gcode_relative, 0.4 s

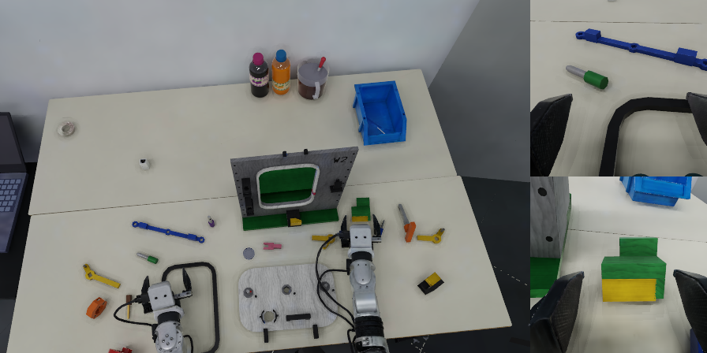R 418 -231 29, 96 -17 -22, -13 -97 20, 66. L 310 268 40, 93 16 -33, 16 -99 -5, 83. Camera 79 22 1017, 44 -2 -90, -8 -100 -2

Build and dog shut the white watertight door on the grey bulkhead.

T1 G91 G1 X9.3 Y-1.9 Z-2.5 A0.0 B0.0 C0.0 S64.4
